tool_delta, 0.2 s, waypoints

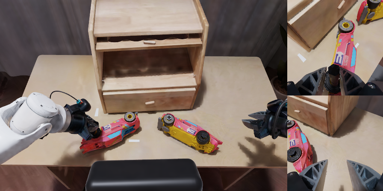R 366 662 375, -42 71 57, 81 1 59, 32. L -170 701 374, 42 84 35, 63 0 -77, 19. Camera 853, 1 81 58, 100 -1 0

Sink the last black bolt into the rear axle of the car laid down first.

R500500500500500500501 L499499504500500500481
